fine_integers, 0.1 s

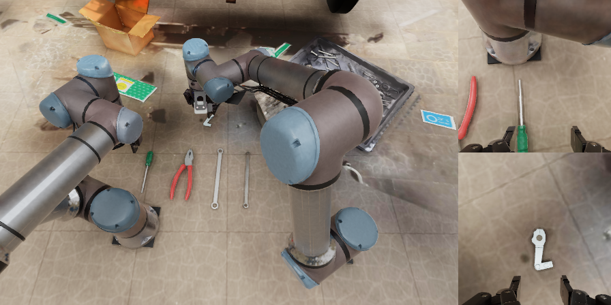R 429 144 88, 0 0 -100, -38 -92 0, 50. L 220 379 151, -22 3 -98, 10 100 1, 67. Camera -172 10 935, 46 2 -89, 7 -100 1
42929,14437,8810,-30782,6149,58,4978,22026,37938,15146,-1427,-29185,-250,6694

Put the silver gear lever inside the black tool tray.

43169,14398,8594,-30785,6186,88,5006,22025,37938,15145,-1426,-29187,-252,6763
